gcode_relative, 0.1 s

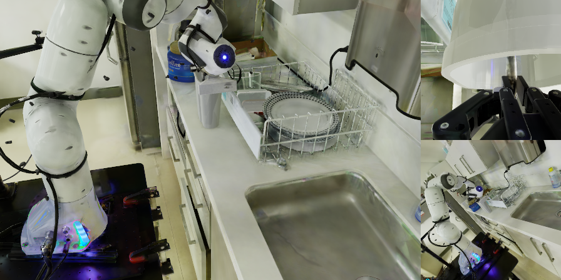R 484 510 202, 3 85 -53, -100 4 1, 15. Camera 157 -775 848, 21 77 -60, 96 -26 0

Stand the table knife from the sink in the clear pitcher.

G91 G1 X0.0 Y0.4 Z0.5 A0.0 B0.0 C0.0 S3.2
